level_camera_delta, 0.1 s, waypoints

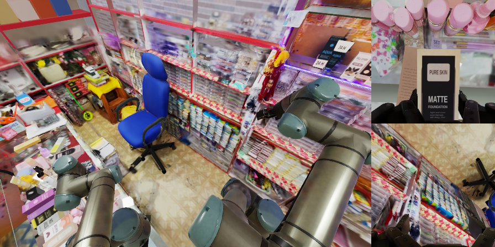R 406 512 521, -1 87 49, -100 1 -4, 87. L -467 841 279, 0 100 0, -77 0 64, 57. Camera 925, 1 73 69, 100 -1 0

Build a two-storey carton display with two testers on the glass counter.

L520505480499506500499
